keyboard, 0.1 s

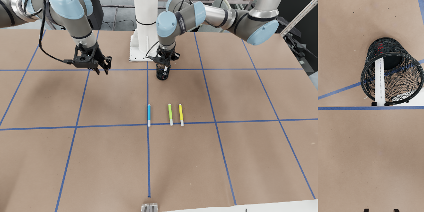R -263 528 427, 0 100 0, -100 0 -5, 40. L 86 579 579, 14 93 35, -93 1 36, 15. Camera 703, 5 91 42, 100 -5 0

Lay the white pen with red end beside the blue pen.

L> d1 r5 w3 x14
